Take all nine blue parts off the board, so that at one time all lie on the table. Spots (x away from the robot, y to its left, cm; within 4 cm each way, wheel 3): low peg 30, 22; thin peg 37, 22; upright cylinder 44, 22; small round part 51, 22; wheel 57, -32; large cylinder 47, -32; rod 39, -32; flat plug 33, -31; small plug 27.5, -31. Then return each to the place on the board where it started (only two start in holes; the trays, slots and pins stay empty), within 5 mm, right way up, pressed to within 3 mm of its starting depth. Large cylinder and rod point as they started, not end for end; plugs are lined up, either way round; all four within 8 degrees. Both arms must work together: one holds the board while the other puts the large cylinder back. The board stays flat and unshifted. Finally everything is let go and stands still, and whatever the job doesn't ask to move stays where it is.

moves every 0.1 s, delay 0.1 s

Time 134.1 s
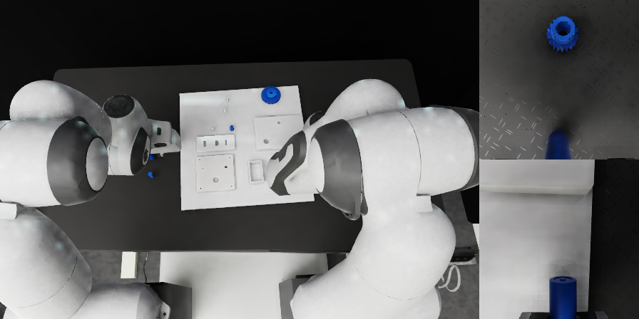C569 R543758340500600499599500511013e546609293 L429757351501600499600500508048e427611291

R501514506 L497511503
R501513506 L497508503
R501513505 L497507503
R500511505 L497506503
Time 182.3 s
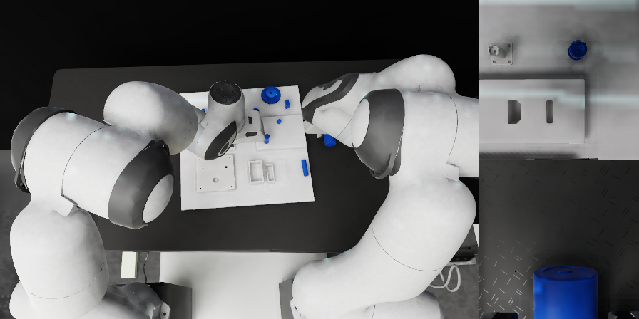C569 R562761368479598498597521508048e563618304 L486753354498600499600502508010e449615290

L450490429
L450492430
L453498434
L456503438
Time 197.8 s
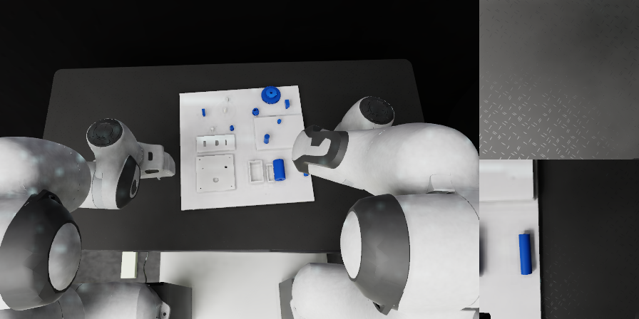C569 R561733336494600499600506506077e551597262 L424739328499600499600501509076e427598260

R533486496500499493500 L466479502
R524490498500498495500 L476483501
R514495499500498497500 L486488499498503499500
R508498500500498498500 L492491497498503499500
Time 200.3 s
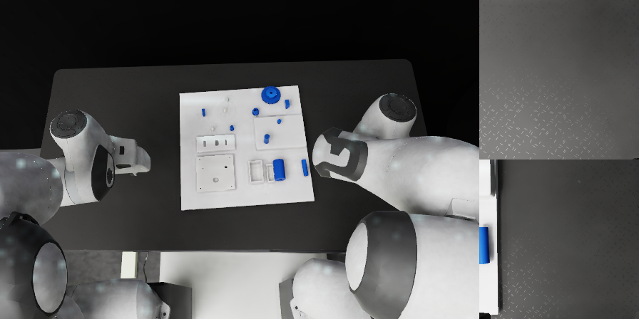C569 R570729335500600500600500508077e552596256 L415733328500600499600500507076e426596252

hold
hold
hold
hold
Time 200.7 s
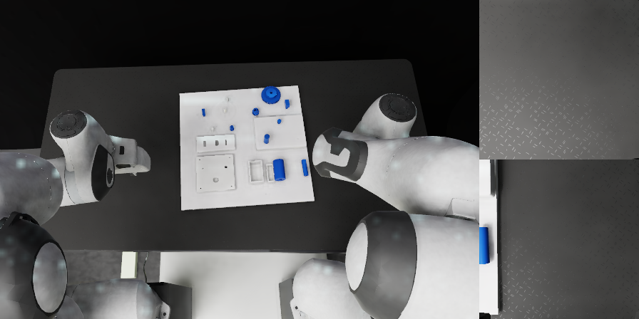C569 R570729336500600500600500508077e552596256 L415733328500600499600500507076e426596252

hold
hold
hold
hold
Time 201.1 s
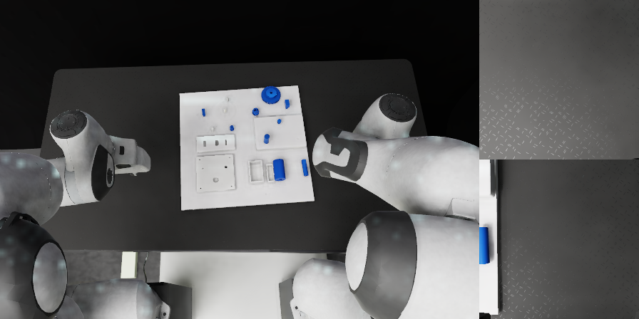C569 R570729336500600500600500508077e552596256 L415733328500600499600500507076e426596252

done
